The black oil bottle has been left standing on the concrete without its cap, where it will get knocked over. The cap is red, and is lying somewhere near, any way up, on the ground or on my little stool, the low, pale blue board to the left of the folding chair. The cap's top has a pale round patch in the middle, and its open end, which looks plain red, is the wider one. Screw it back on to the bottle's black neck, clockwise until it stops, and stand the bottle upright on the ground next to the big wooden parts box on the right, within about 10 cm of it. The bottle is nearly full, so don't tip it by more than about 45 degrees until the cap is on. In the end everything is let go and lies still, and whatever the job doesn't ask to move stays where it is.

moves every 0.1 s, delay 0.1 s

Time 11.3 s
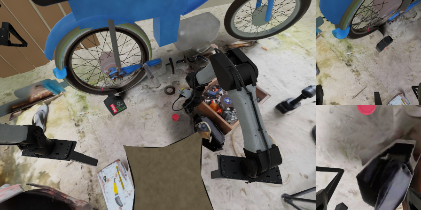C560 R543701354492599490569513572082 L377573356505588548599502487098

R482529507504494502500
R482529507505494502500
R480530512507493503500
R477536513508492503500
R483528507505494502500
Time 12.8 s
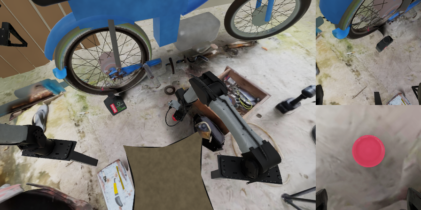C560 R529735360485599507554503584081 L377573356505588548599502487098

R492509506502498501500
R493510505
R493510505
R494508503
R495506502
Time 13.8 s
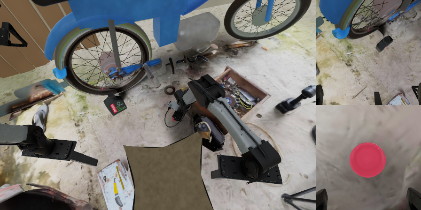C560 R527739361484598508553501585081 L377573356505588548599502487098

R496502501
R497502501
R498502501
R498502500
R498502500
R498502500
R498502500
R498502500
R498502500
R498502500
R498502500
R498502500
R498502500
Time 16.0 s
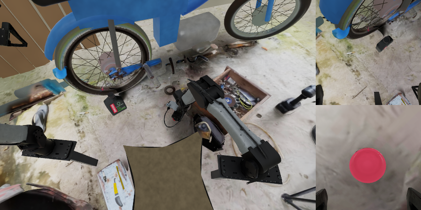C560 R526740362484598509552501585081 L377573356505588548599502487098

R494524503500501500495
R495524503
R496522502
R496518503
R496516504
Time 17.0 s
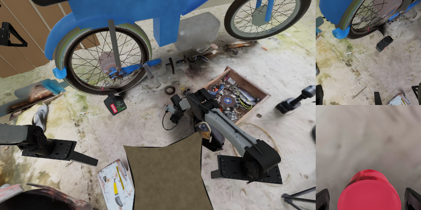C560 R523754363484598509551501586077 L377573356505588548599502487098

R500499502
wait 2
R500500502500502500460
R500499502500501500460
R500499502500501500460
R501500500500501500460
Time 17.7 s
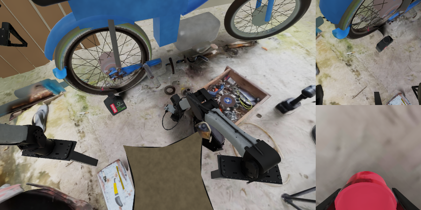C560 R522754364483598509551501586049 L377573356505588548599502487098

R501500501500501500460
R501500500500501500460
R500495501
R501491501
R499479500
R495465504500502501490
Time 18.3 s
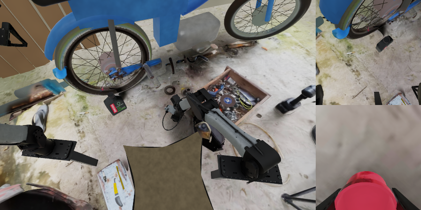C560 R523755362484598507551502586049 L377573356505588548599502487098

R485452510502504504490
R475443517504506507490
R472445518504507508490
R469449512502509511490
R467453505499510512490 L500500501
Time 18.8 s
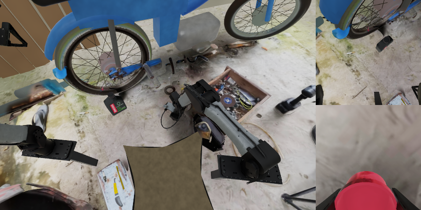C560 R520742361483598508555503584049 L377573356505588548599502487098

R466456500498511513490 L501500501
R461455501497512515490 L504503505502501499500
R458452501497513517490 L506505509503502498500
R458453501496513517490 L508507510503502497500
R459452500495514517490 L515509514505504495500
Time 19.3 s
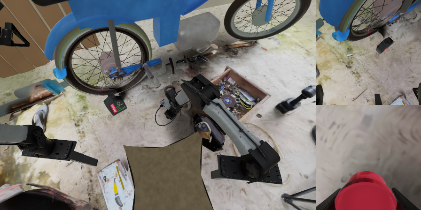C560 R509730358472596508564513576049 L377574358505587549599502486098

R459451498494514518490 L522513519508506492500
R463453499494513517490 L524513517508506491500
R466454499494513516490 L527513516508507490500
R468454499494512516490 L531512518509508489500
R468453498493512516490 L534515519509509488500
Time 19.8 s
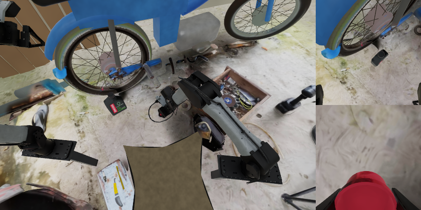C560 R497719356458590508571528564049 L384581368514581558598498479098

R475461500494509513490 L526511510506506490500
R475460500494509514490 L528511508505507490500
R475458499494509515490 L531510512508508490500
R473454497493509516490 L536514515509510488500
R477459499495507513490 L527510507505508491500
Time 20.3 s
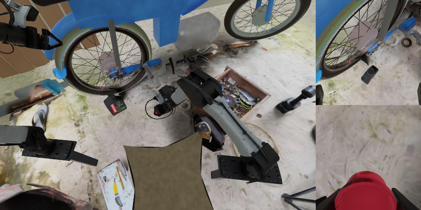C560 R490710355447584508574542553049 L394588377528571565594492468098

R477457500494507514490 L529511505504509490495
R478456499493507515490 L533513509506510490495
R476452498492508516490 L538520509505511489500
R475448498491508517490 L541525506504513489500
R475446498490508517490 L542526504503513488500
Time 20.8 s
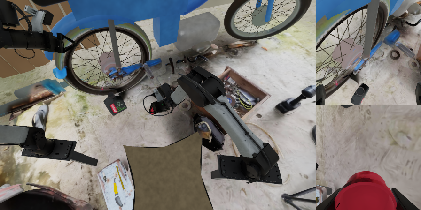C560 R483700354436576508572556542049 L406593383542559569589488456094

R478448498490507517490 L541525502503513489500
R480448498490507517490 L541524498503514489500
R481447497489507518490 L542525495503515489500
R483449497489506517490 L539524493502514490500
R484446497488505517490 L540525488501515490500
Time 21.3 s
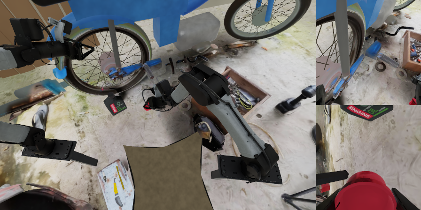C560 R476687354424564509564572528049 L422602385560545566578484440094

R485445497488505518490 L540524485502516490500
R487446498489504517490 L537522484501515491500
R489445499488503517490 L536523479501516492500
R492444499488503518490 L537522477502516491500
R494446500489502517490 L534521476501516492500
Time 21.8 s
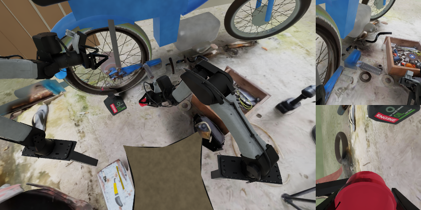C560 R471673354413549508550586515049 L437609381575531558564483425094

R497444500488501517490 L532524471499516493500
R500442502487501517490 L531521468501517492500
R503443504488501516490 L530520468501516493500
R507441506488500517490 L527521466500516494500
R510439506488499518490 L525519463500516494500
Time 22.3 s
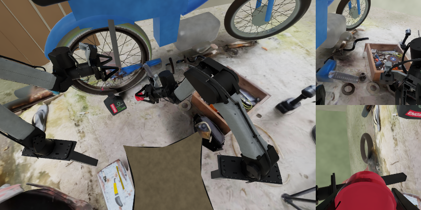C560 R468658355405531506531595502049 L449616372588519544547485413094

R511444505489499516490 L522518465500515495500
R515444504489497515490 L518517467499514496500
R516446502490496514490 L514514472499512496500
R517449502491496513490 L511511475499511497500
R515457501492497510490 L508509480498508498500
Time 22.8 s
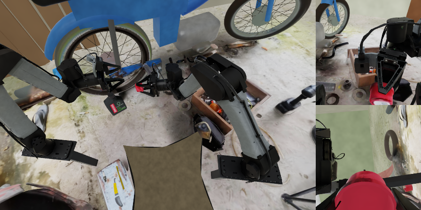C560 R471642358401511504511599492049 L457621361595510530531487406094

R514463499493496508490 L506506484498507499500
R513467499495496507490 L504505487498505499500
R514468500497497506490 L503504489498505499500
R513470500498497505490 L503505490498504499500
R512470500500498505490 L502504491498504499500
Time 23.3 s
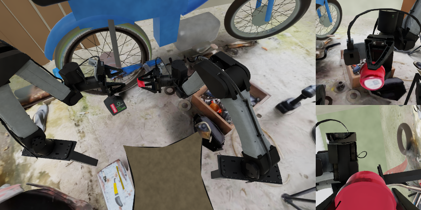C560 R474635359400503500503599484049 L458622357596509525526487404094

R511471499501498505490 L502504491498504499500
R511472500501498504490 L502504492498503500500
R511473500500498504490 L502504493498503500500
R512473500501499504490 L501503494498503500500
R510475500502499503490 L501503495498502500500
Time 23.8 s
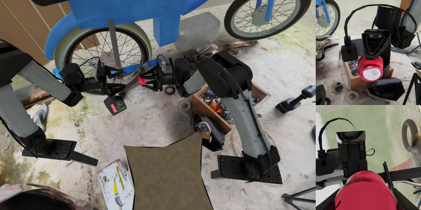C560 R476631359400499498499598482049 L459623356597508524525487404094

R508478500502499503490 L501503495498502500500
R507480500503499502490 L501503495
R507480500503500502490 L501503495
R507481500503500502490 L501503495
R507481500503500502490 L501503496
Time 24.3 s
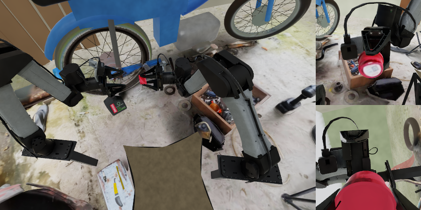C560 R477630359400498498499598481049 L459623356597508524525487404094

R507481500503500502490 L500502497
R507481500503500502490 L500501498
R507481501503500502490
R506483501503500502490
R504490500
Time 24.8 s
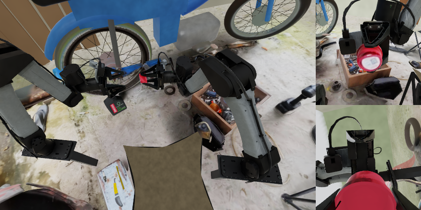C560 R478627359400497498498598482049 L459624355597509523524485404094

R502496499
R502497499
R502497499
R502497499
R502497499
R502497499
R502497499
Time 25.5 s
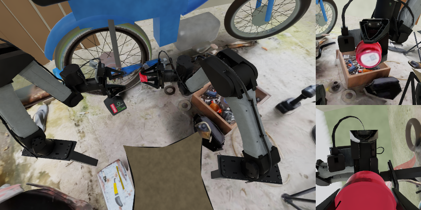C560 R478626359400497498497599483049 L459623355597508522523485404094

R501496499
R501496500
R501496501
R501498500
hold
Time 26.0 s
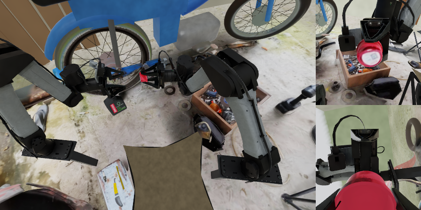C560 R478626359400497498497599483049 L459623355597508522523485404094

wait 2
R500498501 L502500500503500501495
L505500501505501501495
L511501503512501503495
L516501505518501504500
L521497509524501504500
L522496513527500505500
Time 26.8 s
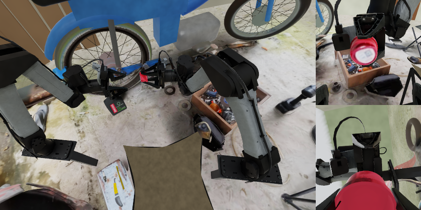C560 R479625359400497498497599483049 L462625353598509519520493402087

L523496514529499505500
L523497515530498506500
L523498515527498505500
L522497516525498505500
L522497515519497503500
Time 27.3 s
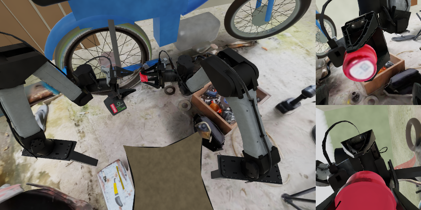C560 R479625359400496498497599483049 L471626354598509518515524404087

L520496514514497502500
L517496513510497501500
L514496513507497501500
L513496512505497500500
L512496511504497500500
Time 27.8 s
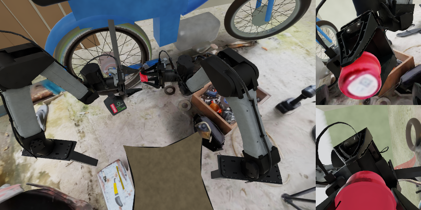C560 R479625359400496498497599483049 L477627356598509519514535408087

L512496511503497500500
L510495511503497500500
L510495510504497500500
L509495510503497500500
L508496509503498500500
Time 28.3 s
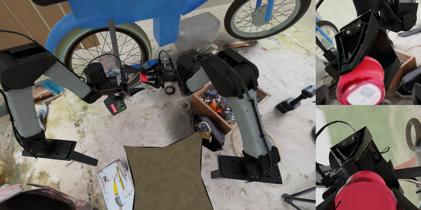C560 R479625359400496498497599483049 L480627357598509519515536408087

L506495509503498499500
L505495508503498499500
L505495508503498499500
L505493508504498499500
L504493508504498499500
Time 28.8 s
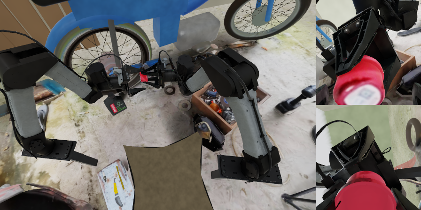C560 R479625359400496498497599484049 L480628357598510519515535408087

L504493508504498499460
L505493508504498499460
L505493507503498499460
L505495503502500500460
L505495503503500500460
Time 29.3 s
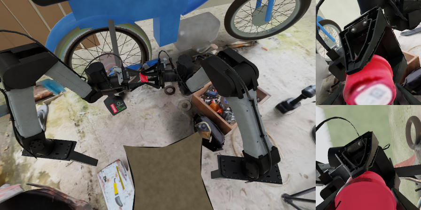C560 R479625358400496496497599484049 L480627359597509522517536408049

L505495503503500500460
L505495503503500500460
L505495503
L505495503
L505495503
L505495503
L505495503
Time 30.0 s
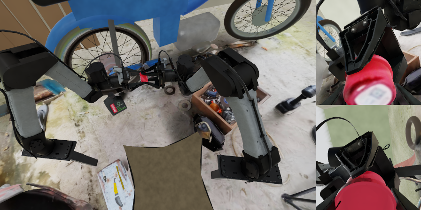C560 R479625359400496496497599484049 L480627359597509522517536408049

L504495502
L503496501
L503496501
L503496501
L503496501
L503496501
L503496501
L503496501
L503496501
L502496500
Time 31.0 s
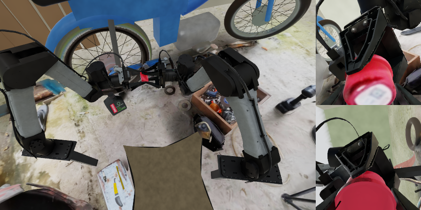C560 R479625359400496497497599484049 L481627360597510522517537409049

L502496500
R499500500499501500514 L502496500
L502496500
L502497500
R500501493500496500490 L498499501
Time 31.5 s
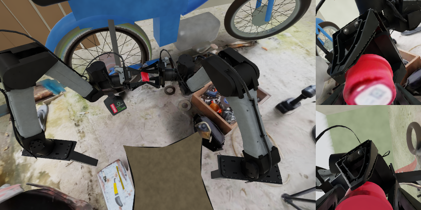C560 R479625362400496502496599483061 L482626359597509521516539409049

R500501490501494499490 L497499503
R500501489501494499495 L497499503
R500501489501494499500 L497500503
R500502489501494499500 L497500503
R500503489501494499500 L497500503
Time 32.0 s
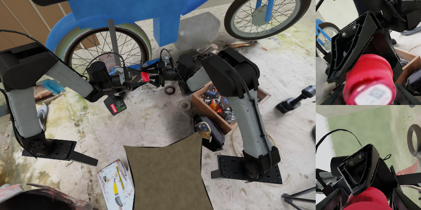C560 R479624362400496503495598483053 L482626359597509521516540410049

R500503489501494499508 L497500503
R500503489501494499508 L497500503
R500503489501494499505 L497500503
R500503489501494499500 L497500502
R500503490501494499500 L498500501
R500503491501495499500
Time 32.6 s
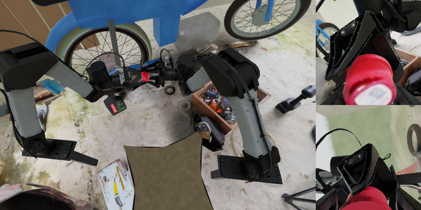C560 R479624362400496502496599484060 L482626359597509521516540410049

R500502493500496500512
R501502495500497500512
R510503496500497500508 L494500500
R520503497 L490500499
R529505498501500499500 L481503500497498502490
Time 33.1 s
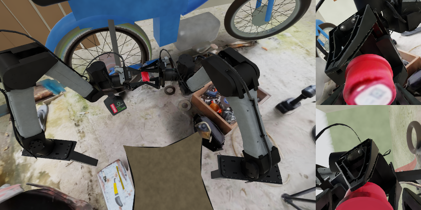C560 R479624360400495499496599485073 L482626359597508521516540410049

R537507502502503497500 L472506500495497505490
R527507504507507496506 L464508502493496509490
R514507505512510494506 L461504504493496510490
R504511505516512491508 L462506506494496513490
R500513507519515490505 L463510508493496515490
